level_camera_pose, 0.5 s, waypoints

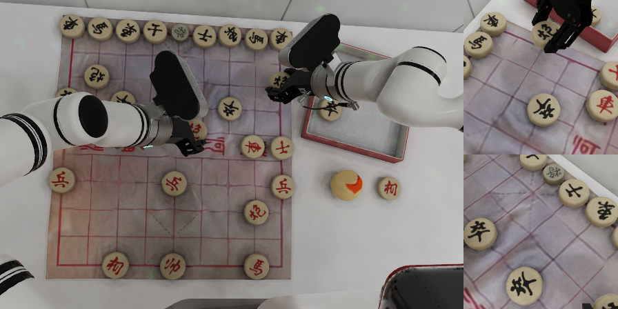R 188 810 280, -30 91 29, 69 0 72, 45. L 23 802 181, 39 90 18, 42 0 -91, 45. Camera 870, 11 98 17, 99 -11 0
R547702320470591529569500572045 L506700295539590518542500409045

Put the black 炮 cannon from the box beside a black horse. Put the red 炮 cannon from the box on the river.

R537706321472591532575500566039 L493705292538591518543500410038
